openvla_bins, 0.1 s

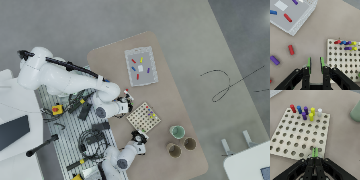R 57 311 1378, 40 -40 83, 79 61 -8, 0. L -37 93 1349, 47 -12 87, 69 67 -28, 29. Camera 1437, 0 -14 -99

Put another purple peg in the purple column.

128 128 128 128 128 128 0 122 122 132 119 121 120 85
